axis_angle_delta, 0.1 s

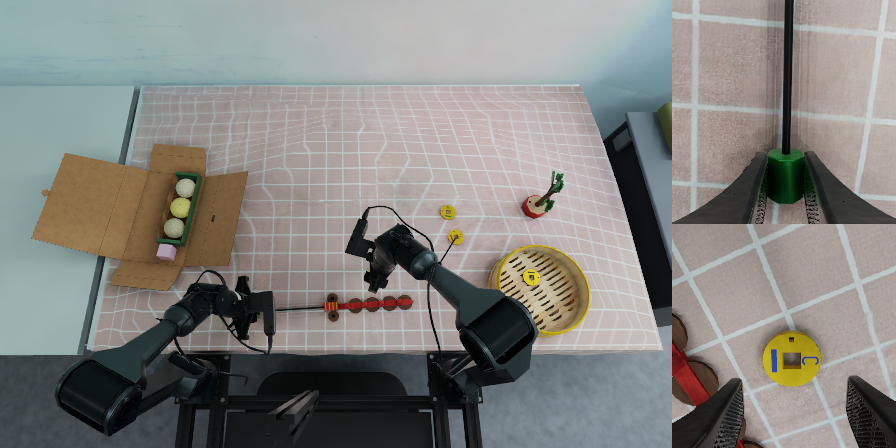R 243 -121 55, 1 4 -100, 93 -37 -1, 55. L 146 181 22, 1 -21 -98, -100 -7 0, 19. Camera 6 -21 1016, 35 0 -94, 0 -100 0

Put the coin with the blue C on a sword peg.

right position: 0.3 0.2 0.0; rotation: 0.43 -0.79 -0.43 0.7; gripper: 5.6
left rotation: 0.12 0.93 0.35 0.1; gripper: 0.5
